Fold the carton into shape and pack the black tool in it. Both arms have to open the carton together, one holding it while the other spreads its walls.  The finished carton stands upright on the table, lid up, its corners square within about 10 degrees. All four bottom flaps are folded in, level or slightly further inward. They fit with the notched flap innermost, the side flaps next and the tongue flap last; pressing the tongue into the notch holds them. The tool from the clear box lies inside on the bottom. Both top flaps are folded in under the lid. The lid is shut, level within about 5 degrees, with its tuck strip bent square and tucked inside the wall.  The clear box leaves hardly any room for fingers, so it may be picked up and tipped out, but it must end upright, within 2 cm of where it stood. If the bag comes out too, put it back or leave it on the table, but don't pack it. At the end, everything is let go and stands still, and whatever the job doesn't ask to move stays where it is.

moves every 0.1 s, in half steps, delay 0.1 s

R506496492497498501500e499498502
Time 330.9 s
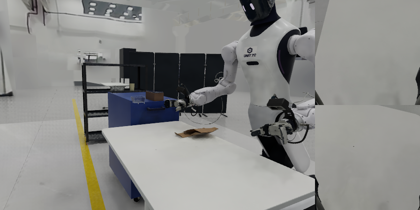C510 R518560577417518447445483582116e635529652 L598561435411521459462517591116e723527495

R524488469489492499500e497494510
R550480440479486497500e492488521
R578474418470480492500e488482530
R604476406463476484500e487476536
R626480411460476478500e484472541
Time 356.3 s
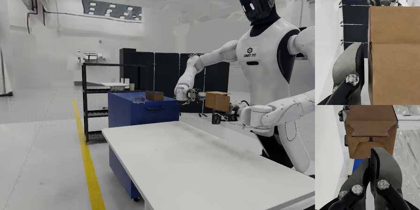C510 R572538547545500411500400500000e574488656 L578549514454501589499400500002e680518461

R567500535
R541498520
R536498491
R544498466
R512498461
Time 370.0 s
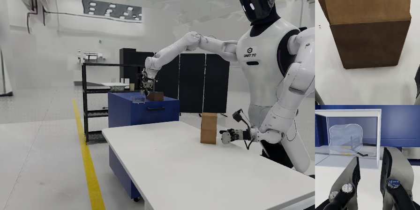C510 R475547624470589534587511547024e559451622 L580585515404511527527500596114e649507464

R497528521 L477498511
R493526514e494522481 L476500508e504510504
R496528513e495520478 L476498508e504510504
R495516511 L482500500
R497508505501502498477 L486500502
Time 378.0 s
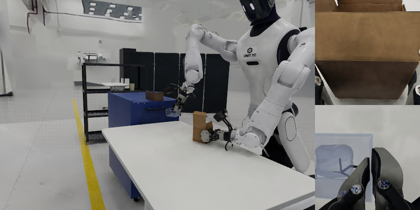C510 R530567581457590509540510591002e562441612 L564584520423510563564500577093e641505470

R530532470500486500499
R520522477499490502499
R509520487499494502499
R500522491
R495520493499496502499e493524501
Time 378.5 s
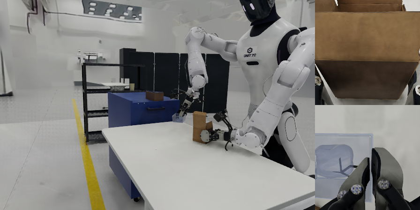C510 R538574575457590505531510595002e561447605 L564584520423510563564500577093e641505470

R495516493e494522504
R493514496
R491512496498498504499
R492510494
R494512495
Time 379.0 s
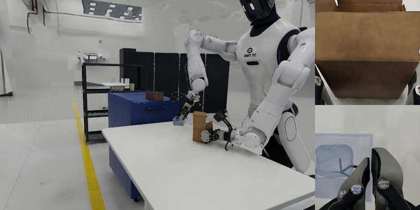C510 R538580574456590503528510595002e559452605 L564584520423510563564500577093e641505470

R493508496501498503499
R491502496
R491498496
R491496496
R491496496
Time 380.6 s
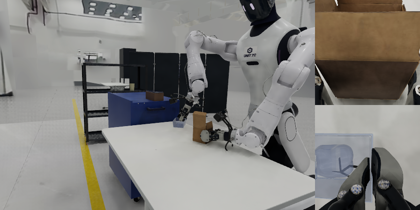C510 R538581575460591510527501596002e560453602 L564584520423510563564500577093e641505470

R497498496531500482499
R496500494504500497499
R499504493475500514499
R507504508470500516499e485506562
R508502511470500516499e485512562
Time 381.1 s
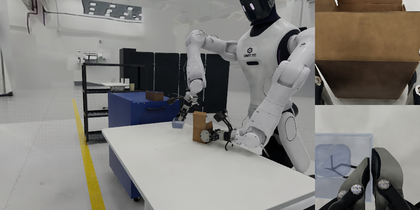C510 R536581573460591512526499596002e560453599 L564584520423510563564500577093e641505470

R510504507483502507499
R513506511
R504504504
R504504504
R504504504
R504502504
R503502504
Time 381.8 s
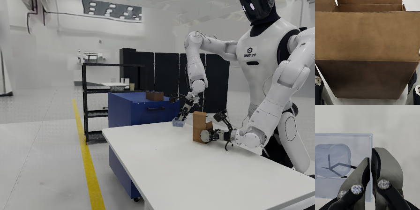C510 R537581573455589503527510596002e559454606 L564584520423510563564500577093e641505470

hold
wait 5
R500530500
R500558500
R503552499
R502534496
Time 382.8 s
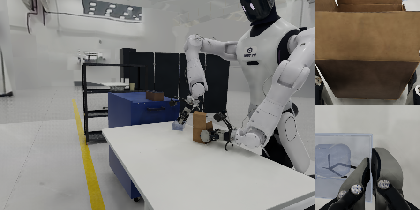C510 R537588574456590503527510596002e558459604 L564584520423510563564500577093e641505470

R498514495497500501524
R498504495497500501524e499508506
R498498495500500500517
hold
R497498496
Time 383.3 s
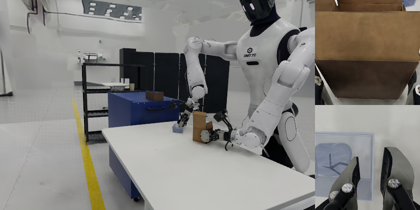C510 R537591574456590503527510596024e558462604 L564584520423510563564500577093e641505470

R497500496
hold
R512476495497498492500
R524452492496498485500
R504458482495500478509
R487478471493498470509
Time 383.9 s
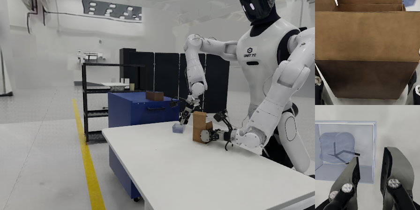C510 R541586573464593502527509596026e558458607 L564584520423510563564500577093e641505470

R474488472492500471506e499492524
R473490478495500478500e497500519
R479494483495500482500
R487498491496502489500
R489500495497502492500
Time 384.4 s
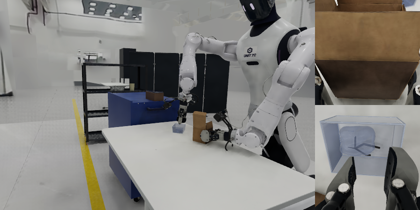C510 R537584567485599496527508596033e558455610 L564584520423510563564500577093e641505470

R494500490499500488500
R491498491498498486500
R490498488497498487500
R489498490499500488500
R495500493499500493500
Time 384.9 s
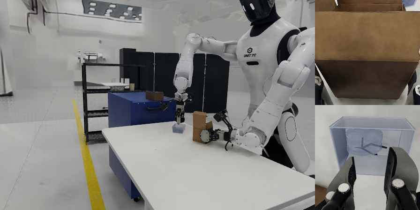C510 R535583565495600494528507596033e558456610 L564584520423510563564500577093e641505470

R495500497
hold
hold
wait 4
R504512504500502500507
R511526510500506500507
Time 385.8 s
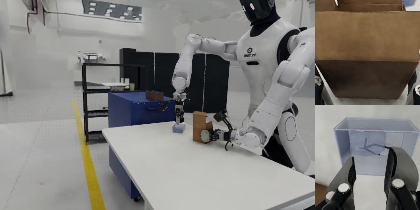C510 R535583564498600494528506596034e558457609 L564584520423510563564500577093e641505470

R509534509500504500505
R504532504
R500522500
R501518498
R500516496
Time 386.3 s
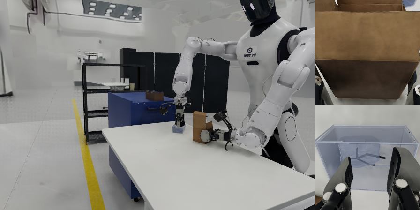C510 R536590566498600494530506595040e557462608 L564584520423510563564500577093e641505470

R502516496
R502516496
R501512498
R501512498
R499512497
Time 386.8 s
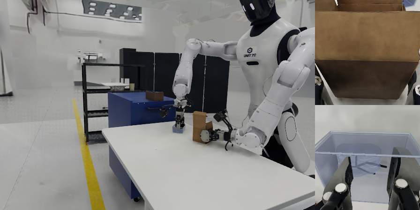C510 R536594565498600494530506595040e557465607 L564584520423510563564500577093e641505470

R501508498
hold
R501502498500500500487
R501502498500500500487
R503502499500500500491e499506506
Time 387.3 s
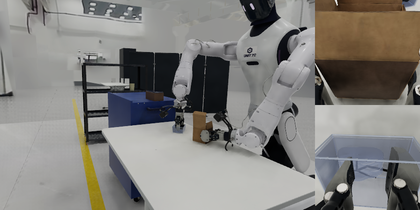C510 R535595565498600494530506595035e557466607 L564584520423510563564500577093e641505470

R503502499500500500494e499506506
R502502501501502498494
R502502501501500498494
R503502504500500500504
R503502504
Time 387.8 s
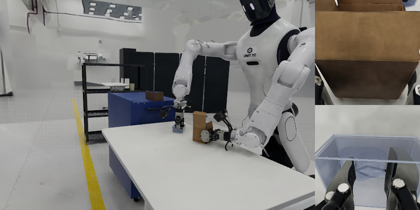C510 R535595565498600494530506595034e557466607 L564584520423510563564500577093e641505470

hold
hold
hold
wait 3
R503474504
R504446506
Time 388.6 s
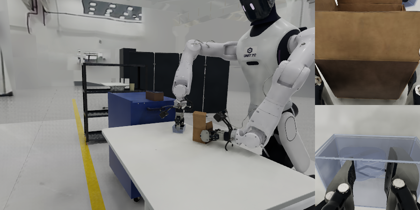C510 R536594565498600494530506595034e557465608 L564584520423510563564500577093e641505470

R498426499499502502500
R499422493499506502500
R518426464496518503500
R532430435491530505500e503478526
R545434422489532504500e503486517
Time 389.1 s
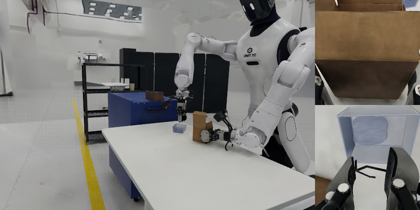C510 R539578561496600493540508591034e558455612 L564584520423510563564500577093e641505470

R547436423489532504500
R542446429491526505500
R538456436494518504500
R535462443496516504500
R538472441496512503500e502504474
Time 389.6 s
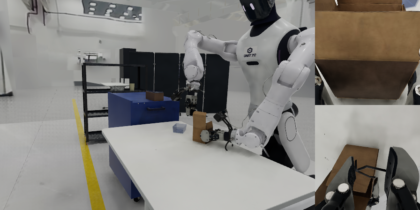C510 R549566546491599488560515578034e559451611 L564584520423510563564500577093e641505470

R543482441497506501500e499514470
R545490444497506501500
R527492464
R520496472
R520500474
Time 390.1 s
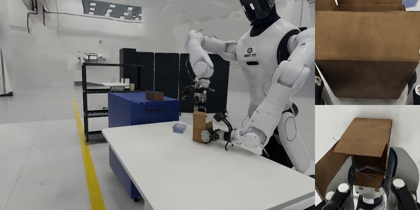C510 R558562533488598487566517573034e560453603 L564584520423510563564500577093e641505470

R523500471e497524487
R518500478e496526494
R515502483
R510500485
R507498486
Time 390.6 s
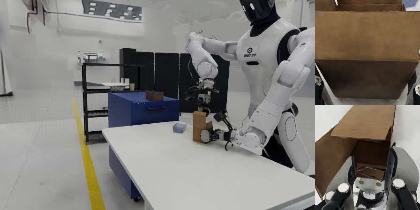C510 R563563528488598487566517573034e560456600 L564584520423510563564500577093e641505470

R507498486
R508500488e498518499
R508500488e496522503
R505500494
R499498497
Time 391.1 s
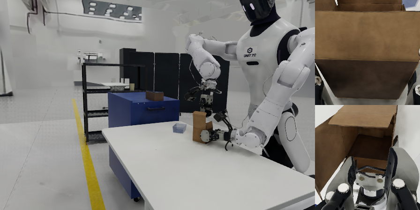C510 R565563525488598487566517573034e560459598 L564584520423510563564500577093e641505470

R496496498
R496496500
R496498500
hold
hold
hold
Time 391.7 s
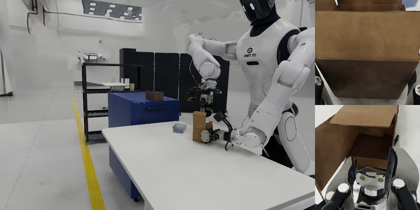C510 R565563525488598487566517573034e560460598 L564584520423510563564500577093e641505470

hold
R498522495
R496546489501500498500
R502560487
R499558488504498497500
R496550489e504546487
R492544489e504544491
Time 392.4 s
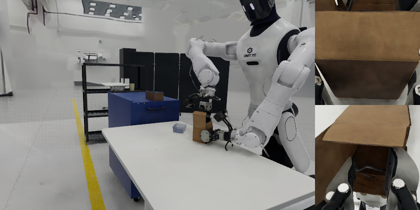C510 R563573522489599488566516574034e560466593 L564584520423510563564500577093e641505470

R496540489
R497536487
R499530493
R501526498
R503522499
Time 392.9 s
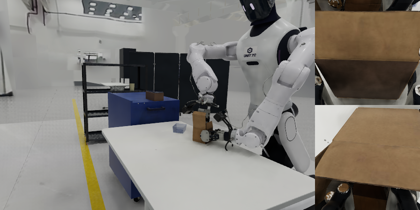C510 R562582519489599488566516574034e562474591 L564584520423510563564500577093e641505470

R503520499
R503512499498500499514
R503506499498500499509
R501502498500500500505
hold
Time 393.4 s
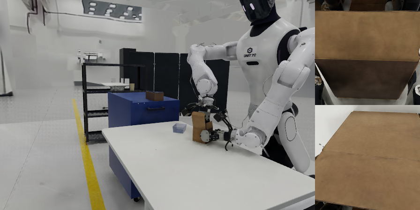C510 R562585519490599488566516574040e562476590 L564584520423510563563500577092e641505470

hold
hold
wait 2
R501486498499500502488
R500472500499500502488
R510448507499496502484
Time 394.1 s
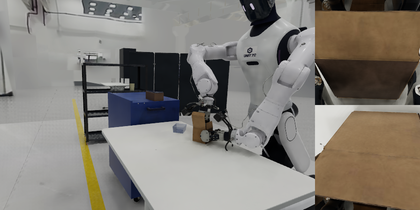C510 R562583520489599488566516574034e562475591 L564584520423510563563500577092e641505470

R518434518499494502490
R522428520500482509495e487462536
R519432520501470516500e490464533
R519456512501464516509
R511476505503464517509
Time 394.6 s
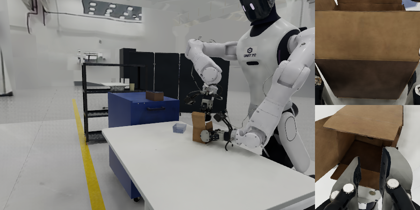C510 R565568524483598487552520583023e559466597 L564584520423510563563500577092e641505470

R508490506505466518506
R511494505503466517500
R509496504504466515509
R508496506505466516509
R507496504505464518506e500498500
